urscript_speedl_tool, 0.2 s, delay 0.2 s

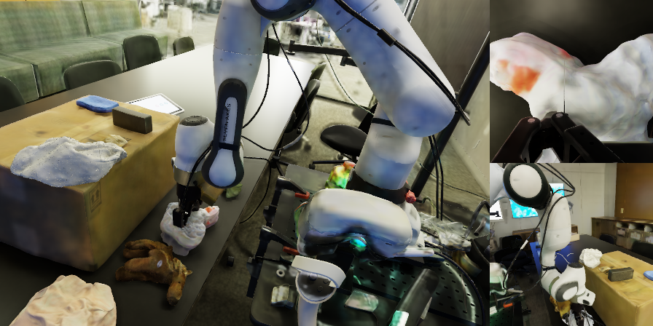R -70 657 699, 3 100 -2, -35 -1 -94, 67. Camera 688, 8 51 86, 99 -16 0

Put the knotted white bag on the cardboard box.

speedl(in_tool([0.000, 0.004, 0.001, -0.01, -0.01, -0.02]), a=5)
rq_move(228)
